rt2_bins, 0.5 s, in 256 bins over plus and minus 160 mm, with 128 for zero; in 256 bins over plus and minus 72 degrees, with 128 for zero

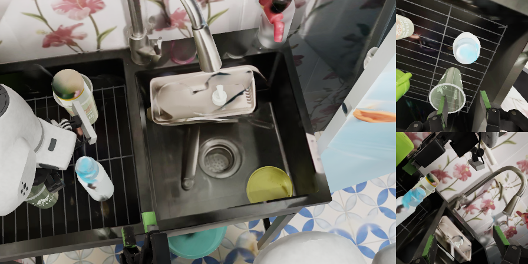R 265 69 346, 100 6 -1, 4 -52 85, 88. L 399 234 310, 4 3 -100, -90 -43 -5, 53. Camera 70 -13 1226, 37 -6 -93, -17 -99 0

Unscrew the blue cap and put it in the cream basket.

0 122 123 129 61 127 131 0 139 80 124 126 131 88 58
